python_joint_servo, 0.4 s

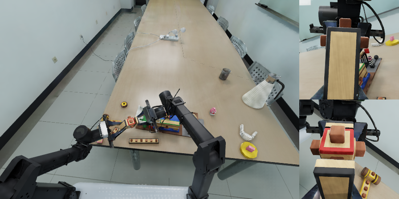R joints 21 105 95 -58 -69 -91, 306 -14 250, -23 92 -32, 86 35 38, 31. L joints -20 80 28 65 51 14, 282 63 232, 33 -93 14, -85 -35 -38, 31. Camera -64 -69 820, 67 0 -74, 2 -100 2
right.servo_j([0.369, 1.828, 1.665, -1.012, -1.210, -1.595])
right.gripper.move(0.031)
left.servo_j([-0.343, 1.404, 0.493, 1.140, 0.891, 0.241])
left.gripper.move(0.031)

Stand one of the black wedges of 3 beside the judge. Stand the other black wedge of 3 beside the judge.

right.servo_j([0.373, 1.812, 1.640, -0.996, -1.205, -1.590])
right.gripper.move(0.000)
left.servo_j([-0.342, 1.400, 0.492, 1.137, 0.892, 0.242])
left.gripper.move(0.000)
